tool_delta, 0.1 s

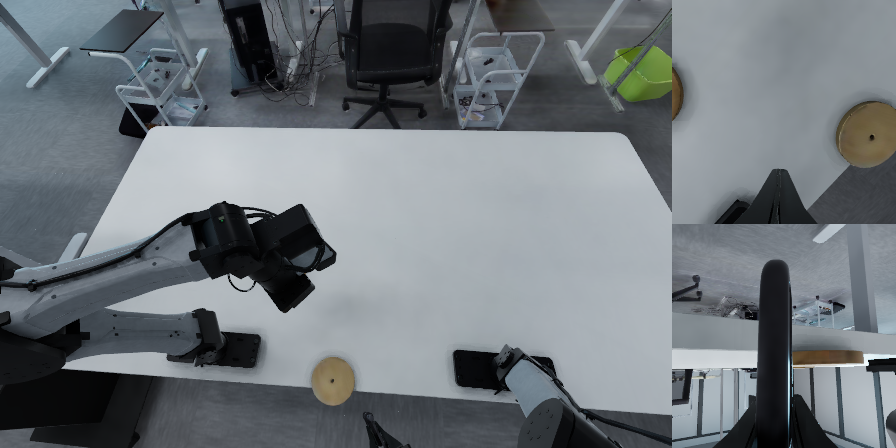R 43 685 -47, -35 58 73, -91 -1 -42, 13. L -95 565 180, 23 97 -2, 63 -17 -76, 0. Camera 723, -4 86 51, 100 4 0

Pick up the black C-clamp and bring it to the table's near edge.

R500487502503499498487 L500501500500500500500
